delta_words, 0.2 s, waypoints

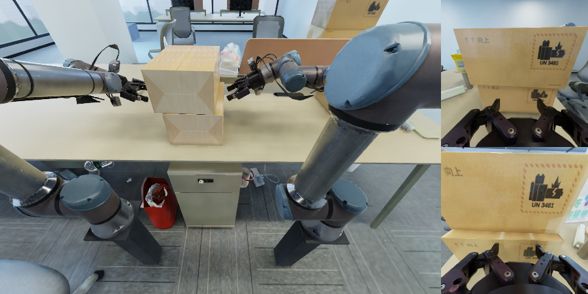R 34 360 737, -87 50 3, 4 0 100, 87. L -314 351 705, 92 39 1, 1 0 -100, 88. Camera 514, 0 69 72, 100 0 0

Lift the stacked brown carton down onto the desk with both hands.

R left 1 down 25 tipaway 0 open 1 L left 4 down 2 near 3 ccw 1
